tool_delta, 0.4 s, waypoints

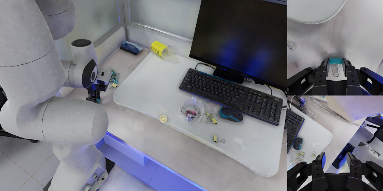R 459 283 180, 0 100 0, 8 0 -100, 44. L -232 705 569, -3 100 1, -19 1 -98, 28. Camera 735, 0 76 64, 100 0 0

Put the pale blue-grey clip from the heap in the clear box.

R423438563500500490501 L498497475500499500507
